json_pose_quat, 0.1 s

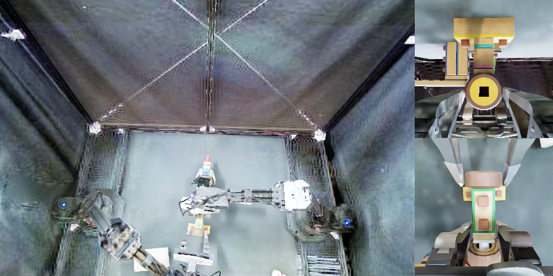R -14 21 121, -10 0 -99, 11 99 -2, 31. L -90 29 117, 94 -11 -34, 12 99 0, 51. Camera -220 6 1246, 44 0 -90, 3 -100 2
{"right": {"position": [-0.014, 0.021, 0.121], "rotation": [0.052, -0.056, -0.997, 0.005], "gripper": 0.031}, "left": {"position": [-0.090, 0.029, 0.117], "rotation": [0.575, 0.047, 0.816, -0.034], "gripper": 0.051}}

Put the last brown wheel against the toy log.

{"right": {"position": [-0.044, 0.017, 0.123], "rotation": [0.075, -0.043, -0.996, 0.011], "gripper": 0.000}, "left": {"position": [-0.057, 0.021, 0.123], "rotation": [0.587, 0.012, 0.810, -0.016], "gripper": 0.011}}
